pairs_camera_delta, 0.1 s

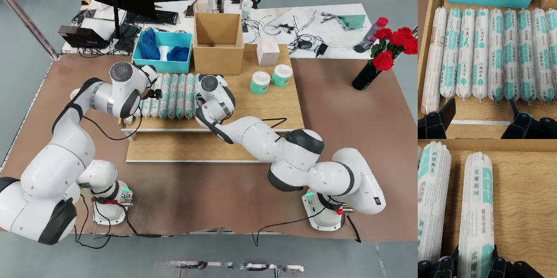R 13 -211 1276, 3 3 100, 100 1 -3, 41. L -272 -190 1070, 0 5 100, 100 0 0, 71. Camera 1223, -1 -45 -89

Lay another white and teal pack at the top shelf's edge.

R: position x=-4 y=-15 z=+8 rotation rx=-1.8 ry=-0.4 rz=-0.3 grip=-39 | L: grip=-1
